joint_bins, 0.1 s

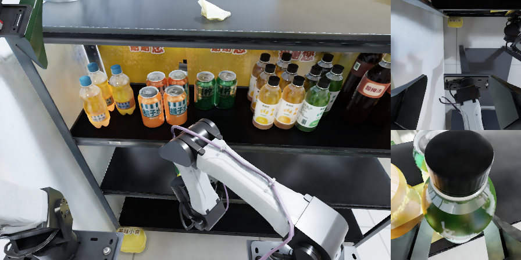R joints 50 178 61 80 67 33, 332 -68 67, 90 -36 -23, -36 -93 3, 61. L joints 18 70 100 -93 8 16, 190 278 608, 46 0 -89, 1 -100 0, 87. Camera -139 -32 790, 71 4 -71, 6 -100 0

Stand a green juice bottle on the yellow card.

128 128 128 128 128 128 57 128 128 128 128 128 128 255
